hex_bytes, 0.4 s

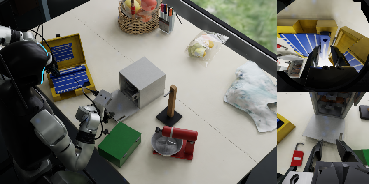R -110 1154 870, 44 68 59, 81 -3 -58, 35. L -339 1149 1080, 33 93 13, -35 -1 94, 30. Camera 1200, 0 76 65, 100 0 0

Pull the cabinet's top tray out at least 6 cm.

8047F880380080080090280880B7FD7F78037F9A61
